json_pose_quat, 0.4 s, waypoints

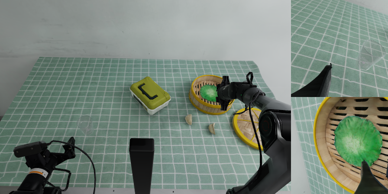R 439 -335 105, 61 -5 -79, -79 7 -61, 27. L 171 307 130, 92 3 -39, 12 -97 22, 100. Camera -128 -4 739, 65 1 -76, 1 -100 1
{"right": {"position": [0.439, -0.335, 0.105], "rotation": [0.218, -0.639, 0.698, -0.238], "gripper": 0.027}, "left": {"position": [0.171, 0.307, 0.130], "rotation": [0.057, 0.826, 0.114, 0.549], "gripper": 0.100}}

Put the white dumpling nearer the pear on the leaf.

{"right": {"position": [0.423, -0.330, 0.142], "rotation": [0.216, -0.643, 0.697, -0.233], "gripper": 0.030}}
